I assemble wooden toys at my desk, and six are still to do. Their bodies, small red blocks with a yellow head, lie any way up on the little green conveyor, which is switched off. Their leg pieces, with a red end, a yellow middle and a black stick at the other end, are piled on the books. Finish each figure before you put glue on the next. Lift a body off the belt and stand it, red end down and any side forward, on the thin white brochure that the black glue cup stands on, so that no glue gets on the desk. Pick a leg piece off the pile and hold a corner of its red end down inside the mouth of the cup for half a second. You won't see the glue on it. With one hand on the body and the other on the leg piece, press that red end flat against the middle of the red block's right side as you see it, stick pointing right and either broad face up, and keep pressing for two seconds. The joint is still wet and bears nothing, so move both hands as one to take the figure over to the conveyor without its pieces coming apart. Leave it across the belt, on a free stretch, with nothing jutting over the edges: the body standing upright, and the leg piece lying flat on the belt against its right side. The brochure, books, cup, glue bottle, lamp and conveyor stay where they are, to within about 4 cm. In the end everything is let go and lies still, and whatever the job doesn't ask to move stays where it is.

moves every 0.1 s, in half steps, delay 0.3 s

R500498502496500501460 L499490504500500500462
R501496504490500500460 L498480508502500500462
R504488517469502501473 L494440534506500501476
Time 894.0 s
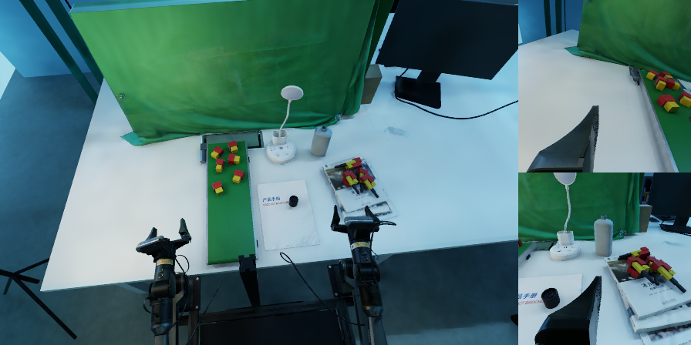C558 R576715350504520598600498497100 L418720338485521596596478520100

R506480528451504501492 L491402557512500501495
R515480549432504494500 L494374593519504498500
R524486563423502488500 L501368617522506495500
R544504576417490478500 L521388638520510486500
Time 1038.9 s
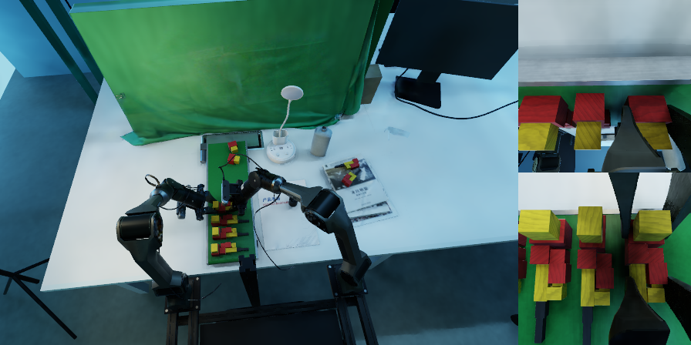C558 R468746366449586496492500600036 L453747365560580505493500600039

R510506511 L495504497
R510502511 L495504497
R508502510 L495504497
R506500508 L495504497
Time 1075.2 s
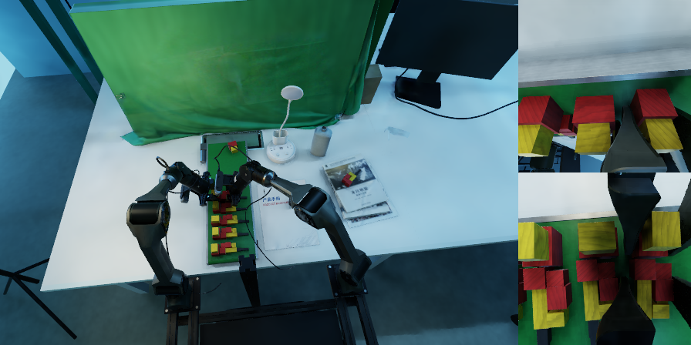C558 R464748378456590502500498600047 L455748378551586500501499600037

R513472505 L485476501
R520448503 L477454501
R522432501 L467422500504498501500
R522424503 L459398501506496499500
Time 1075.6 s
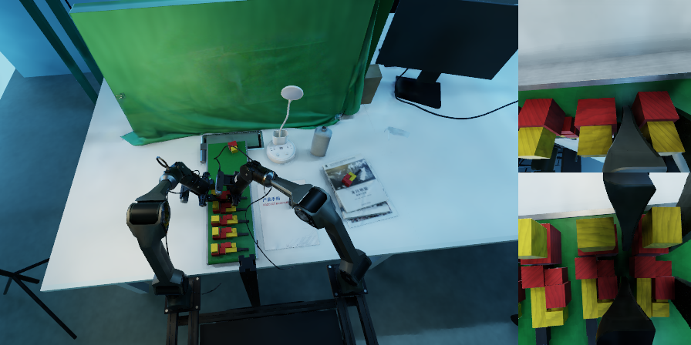C558 R465748378457590502501498600047 L454748377550587500501499600037

R538436530500516500500 L467418502508498502500
R555450552496532499500 L477446501505498503500
R590460581492552500511 L466490523508510527500
R614460599490566500511 L449516543513518548500
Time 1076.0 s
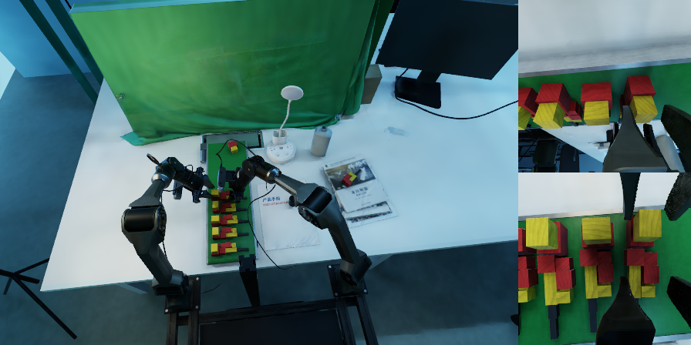C558 R468741379457590502500498600047 L449737378549587503499496600037

R636462602488574499506 L424532585522532579525
R648466597486576499500 L410540618530540600525
R655470582484578498500 L416524653542548609513
R658474572484578498500 L431504671548552610500
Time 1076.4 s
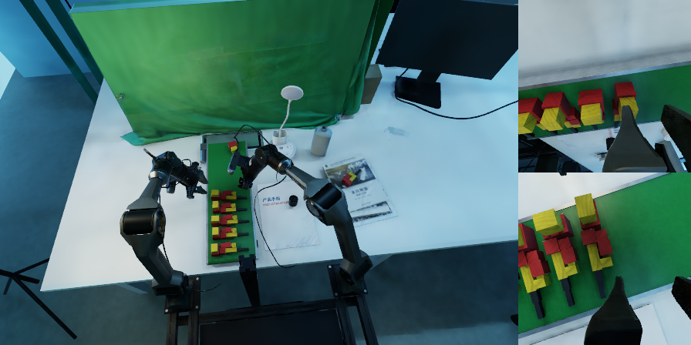C558 R482735392459591510528502596057 L442735382534594506507492599043

R663476559484580500500 L472480680554558603500
R667478550484580500500 L504466684555562597500
R672482537484582500500 L550456672553564587500
R674486527484582500500 L583454660553566580500
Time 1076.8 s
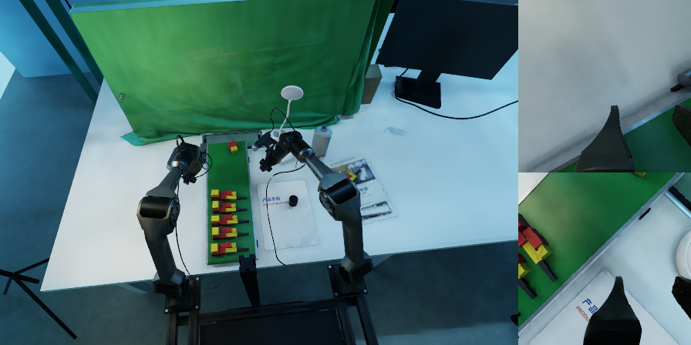C558 R507732407467592519567508574057 L430740404481595524541486590061

R676490511484584500500 L598460624544560566500
R679492501483586502500 L600468598535552551500
R678494485481586502500 L568478559523534532500
R677496474481588502500 L539482534515518516500
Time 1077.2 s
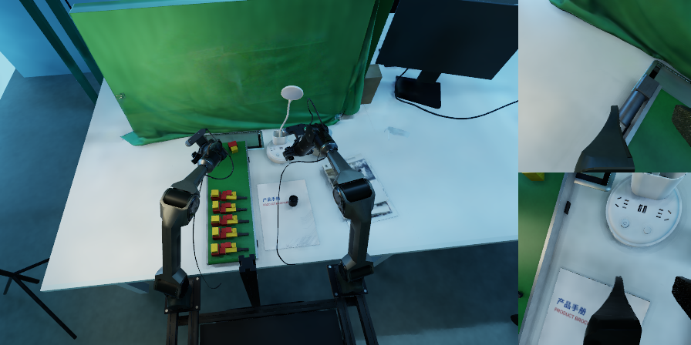C558 R535730415477594524593514535057 L437736431456567560576493564061

R672500459481588502500 L516486518509506506500
R669504446481590502500 L506490510
R655506434481586502500 L504492507
R642508429481582502500 L505494505
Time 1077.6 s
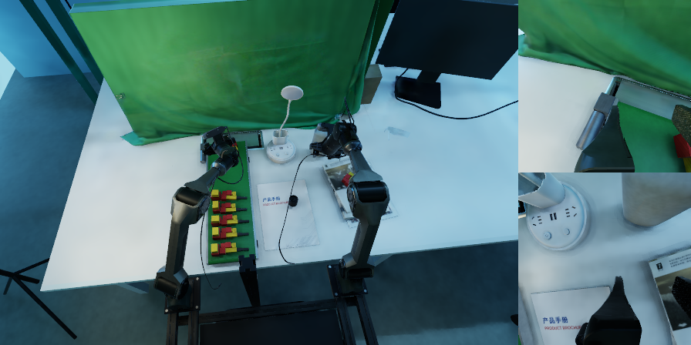C558 R565730413488597523598516486057 L447734440459552575588501547061

R598504441485560501500 L505494505
R562502457490540500500 L505494505
R528498476494518499500 L505496503
R510494486498508500500 L501496502
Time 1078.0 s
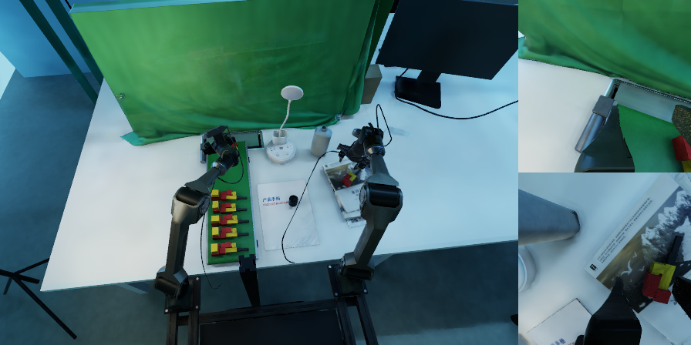C558 R590732404497599517580513441057 L447733441459551576588501547061

R502492490 L500498500
R502492492
R501492494
R501492494
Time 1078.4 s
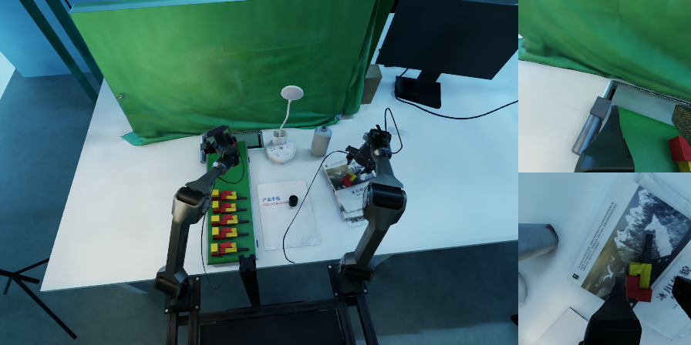C558 R595733401498599514573511432057 L448733441459550577588501547061

R501494494
R503496497
hold
hold
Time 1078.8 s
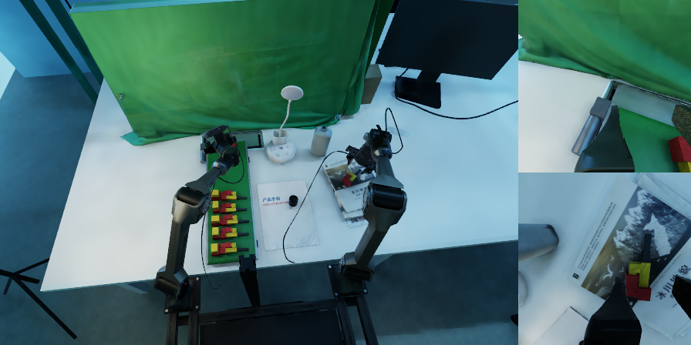C558 R595732401498599515572511432057 L448733441459550577588501547061

hold
hold
hold
R500506498498500501491
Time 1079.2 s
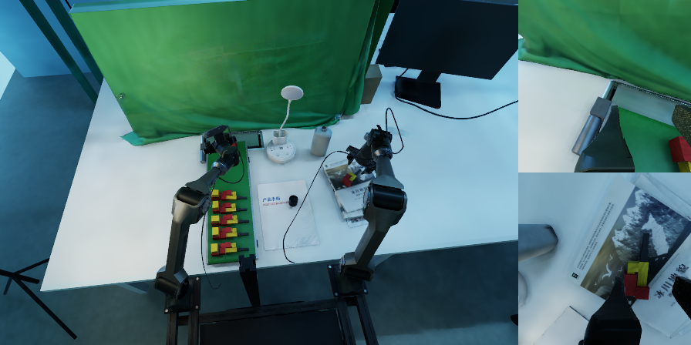C558 R596732400499599514572511431057 L448733441459550576588501547061

R501514496496500501491
R500530498494500501495
R500544500494500501500
R500566502491500502500
R499580506491500502500
R498576510493500503500
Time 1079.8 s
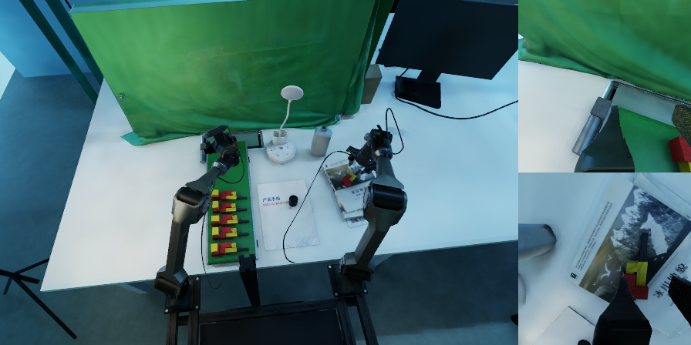C558 R596733400499599513572510431049 L448733441459550576588501547061

R498568510
R496544509
R496526507
R496514507
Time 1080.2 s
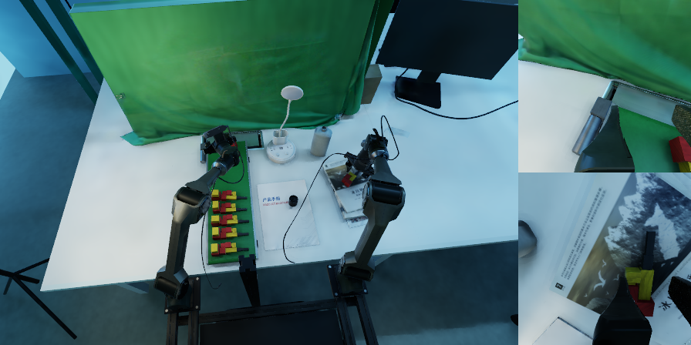C558 R596744399498600507571507430049 L448733441459550576588501547061

R494510507
R494510507500498502492
R494510507500498502492
R497508505
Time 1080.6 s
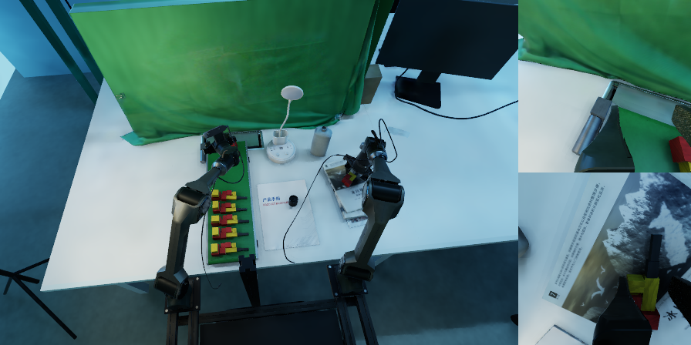C558 R596747399498600507571506430049 L448733441459550576588501547061

R497502505
R499500506
R499500504
hold
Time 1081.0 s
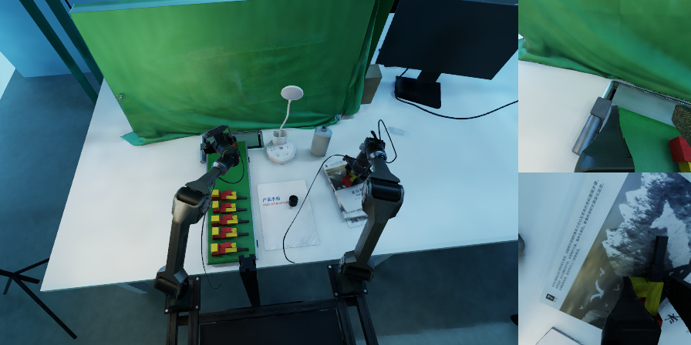C558 R596748399497600506571506430042 L448733441459550576588501547061

hold
R498498501502500500460
R500498502500500500460
R500500500500500500469
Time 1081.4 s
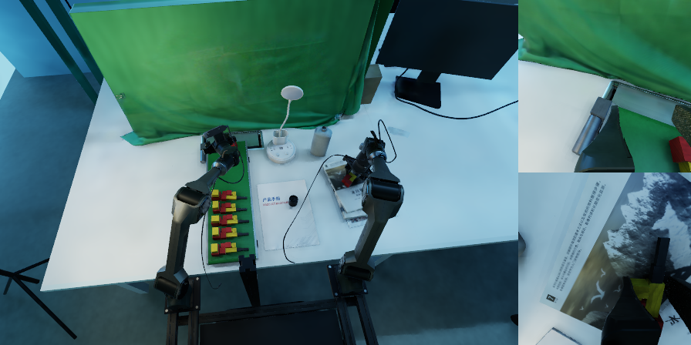C558 R596748400497600506572506430042 L448733441459550576588501547061

R500500500500500500469
R500500498500500500469
hold
hold
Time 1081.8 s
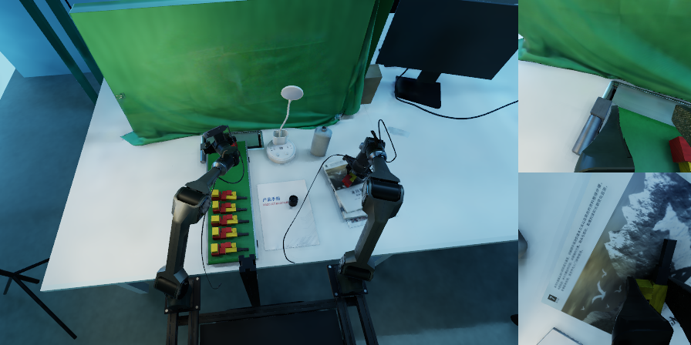C558 R596748400497600507572507431032 L448733441459550576588501547061

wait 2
R499474498
R499448498
R496416499507502497490
R492392500511502496490
R461404516515508497490
R429426530515512499490
R384448538512518503490
R357460538511520505490
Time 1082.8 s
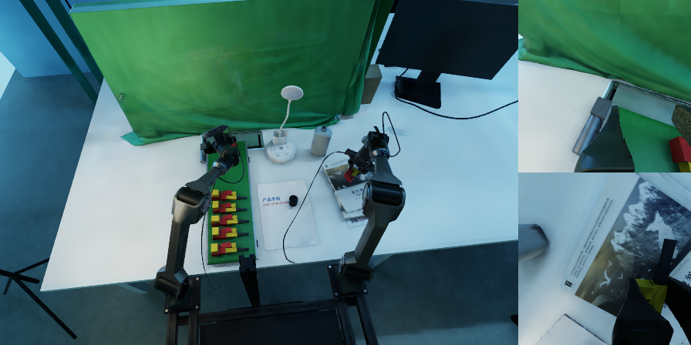C558 R595737401498599512572510431032 L448733441459550576588501547061

R341470522507524506490
R338480509504526507490
R336494488500526508490
R340506472496526507490
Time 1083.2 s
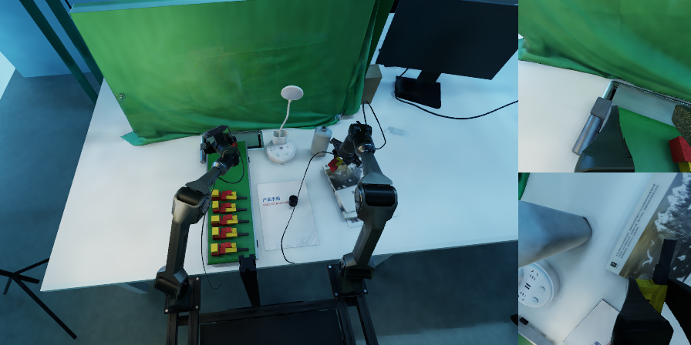C558 R575729408497598519566516427032 L448733441459550576588501547061

R347522453491526504490
R352534440489526504490
R364544423486526499490
R374554408482526496490
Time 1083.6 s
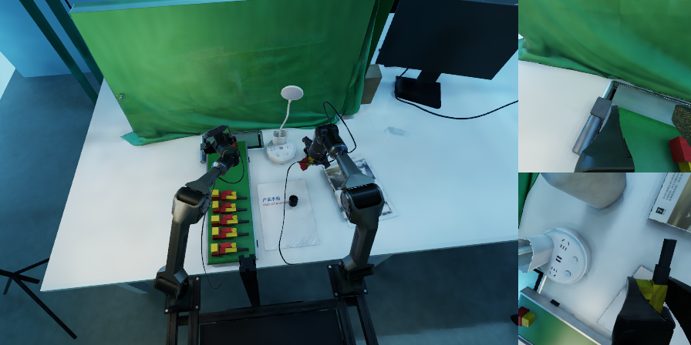C558 R546728406495598520556519419032 L448733441459550576588501547061

R393564398481526491490
R406570393482524488490
R440568414485520486490
R466566436489516485490
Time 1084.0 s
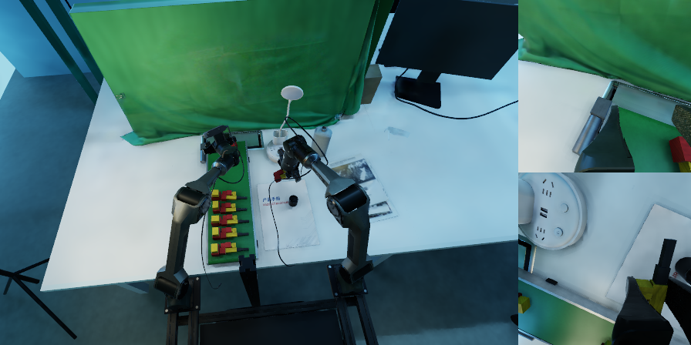C558 R522734393496599513545514412032 L448733441459550576588501547061

R491568469491510488490
R502574490493506488490
R508560500496504491490
R508544502497502493490
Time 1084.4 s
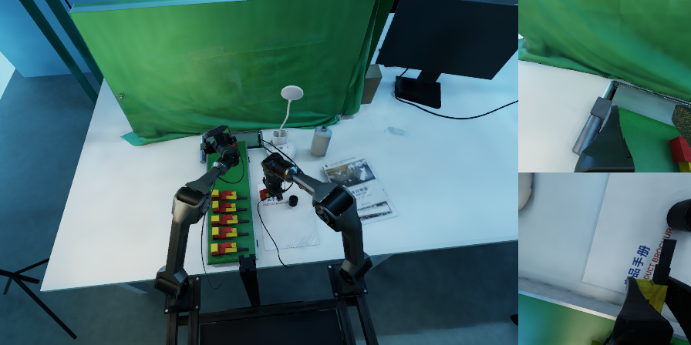C558 R510745379503600505537503407032 L448733441459550576588501547061

R510528502
R507520504
R508514502
R508510500
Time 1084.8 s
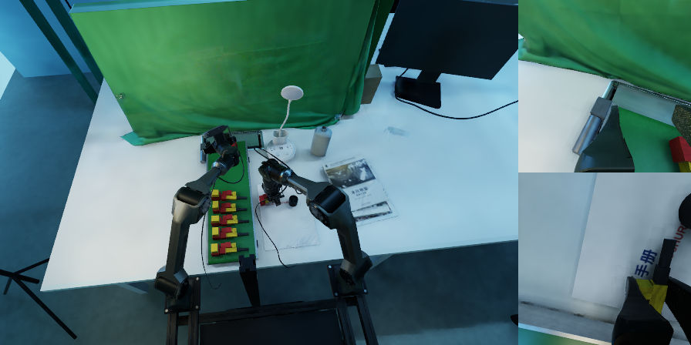C558 R510753378505600502536500407032 L448733441459550576588501547061

R510508500
R510506500
R510506500
R510506500
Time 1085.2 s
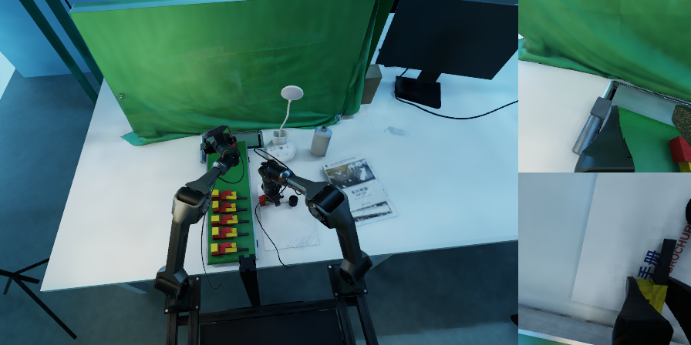C558 R510755378505600502536500407032 L448733441459550576588501547061

R508504500
R504502499
hold
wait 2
R502500499500500500516
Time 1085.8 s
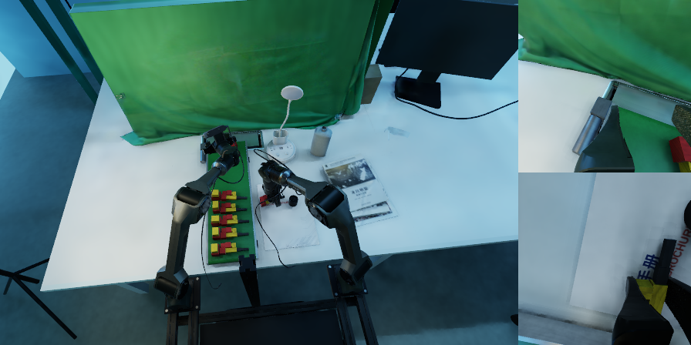C558 R510756378507600502536500407032 L448733441459550576588501547061

R502500500500500500516
R500500500500500500513
hold
hold
hold
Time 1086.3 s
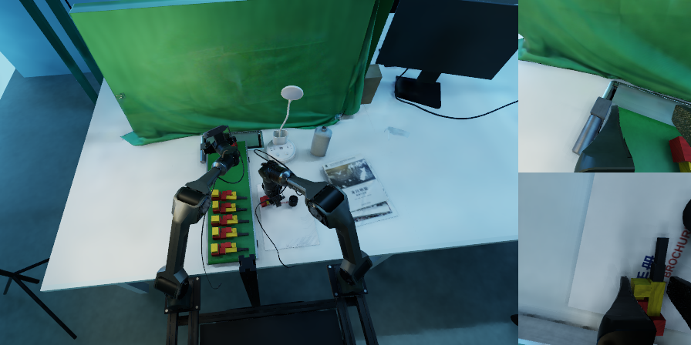C558 R511756378507600502536499407046 L448733441459550576588501547061

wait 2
R498472500
R498444500
R502438492494498509500
R508442483486498517500
R506470473464494549500
